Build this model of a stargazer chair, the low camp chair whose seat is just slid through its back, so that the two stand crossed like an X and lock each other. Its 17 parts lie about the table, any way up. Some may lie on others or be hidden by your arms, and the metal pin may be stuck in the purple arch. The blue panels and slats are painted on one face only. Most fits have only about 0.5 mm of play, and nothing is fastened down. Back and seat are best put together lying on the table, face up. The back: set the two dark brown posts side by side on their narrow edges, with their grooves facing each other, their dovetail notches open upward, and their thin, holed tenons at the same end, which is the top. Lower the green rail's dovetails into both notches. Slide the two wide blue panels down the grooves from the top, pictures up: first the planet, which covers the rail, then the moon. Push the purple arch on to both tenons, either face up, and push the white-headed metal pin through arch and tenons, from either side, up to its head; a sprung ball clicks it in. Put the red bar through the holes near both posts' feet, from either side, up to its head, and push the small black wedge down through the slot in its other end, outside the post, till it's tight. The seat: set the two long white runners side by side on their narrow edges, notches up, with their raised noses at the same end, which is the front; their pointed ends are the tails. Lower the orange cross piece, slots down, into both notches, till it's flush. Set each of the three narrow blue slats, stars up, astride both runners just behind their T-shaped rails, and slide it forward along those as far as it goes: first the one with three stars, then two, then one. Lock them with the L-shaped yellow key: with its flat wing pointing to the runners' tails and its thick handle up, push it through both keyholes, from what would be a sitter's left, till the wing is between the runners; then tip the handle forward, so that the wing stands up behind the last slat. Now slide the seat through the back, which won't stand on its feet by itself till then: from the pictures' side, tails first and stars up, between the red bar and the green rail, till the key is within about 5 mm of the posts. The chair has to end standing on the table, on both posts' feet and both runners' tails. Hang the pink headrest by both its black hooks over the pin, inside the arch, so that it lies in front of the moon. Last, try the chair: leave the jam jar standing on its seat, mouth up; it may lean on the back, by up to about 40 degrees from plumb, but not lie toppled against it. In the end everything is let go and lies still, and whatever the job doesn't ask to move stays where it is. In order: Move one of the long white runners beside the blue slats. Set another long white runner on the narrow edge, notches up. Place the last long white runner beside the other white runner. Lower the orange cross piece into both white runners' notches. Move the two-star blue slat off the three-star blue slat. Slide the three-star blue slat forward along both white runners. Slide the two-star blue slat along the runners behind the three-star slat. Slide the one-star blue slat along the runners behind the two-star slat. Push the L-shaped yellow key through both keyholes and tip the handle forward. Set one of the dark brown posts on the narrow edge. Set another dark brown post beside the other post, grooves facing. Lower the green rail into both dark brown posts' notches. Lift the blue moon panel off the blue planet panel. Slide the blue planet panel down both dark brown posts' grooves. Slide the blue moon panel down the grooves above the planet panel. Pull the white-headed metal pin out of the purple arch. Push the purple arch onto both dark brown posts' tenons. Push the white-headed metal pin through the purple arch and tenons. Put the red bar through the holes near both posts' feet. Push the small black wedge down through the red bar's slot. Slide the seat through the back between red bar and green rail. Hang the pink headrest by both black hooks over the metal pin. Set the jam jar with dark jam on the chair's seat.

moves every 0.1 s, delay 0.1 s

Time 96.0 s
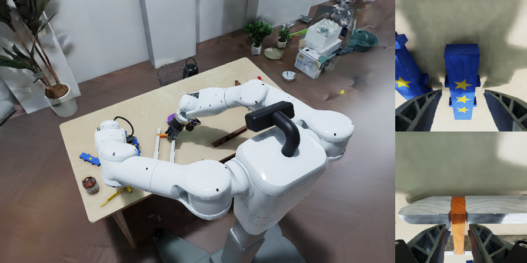C551 R461772457450587500498499400020e556676428 L409774448494587549401500486031e442675356

L500500500500500500465
L500500500500500500474
L500500500500500500474
L500500500500500500474
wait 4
R504495500 L502494500500498500490
R507490500 L503488499499496500490
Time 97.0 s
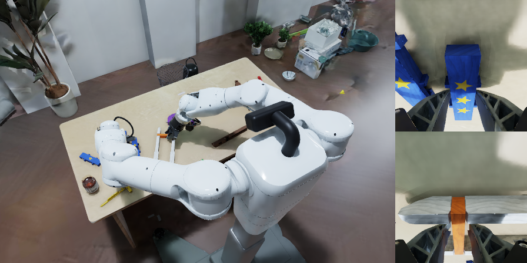C551 R462771457450587500498499400020e557674429 L409773448493587548401500485027e442674355

R513482503500500499500 L507481499499493499490
R516478502 L509477499499490498490
R524477503500500498500 L518481498498486497490
R531480502500500497500 L524487497497483498490
R537485503500500497500 L531493496497482498490
